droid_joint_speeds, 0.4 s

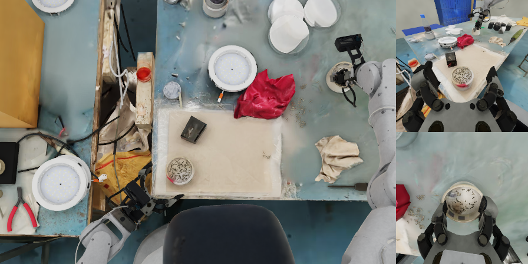R joints -11 -49 6 -35 -8 -14 53, 590 -446 36, 33 6 -94, 18 -98 0, 76. L joints 127 -69 -85 -120 89 -30 18, 269 105 132, 69 -72 -7, -72 -69 0, 111. Camera 196 24 1219, 18 0 -98, -2 -100 0

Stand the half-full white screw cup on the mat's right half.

[0.13, 0.35, 0.04, -0.70, 0.04, 0.34, 0.23, 0.71, 0.00, 0.00, 0.00, 0.00, 0.00, 0.00, 0.00, 0.07]
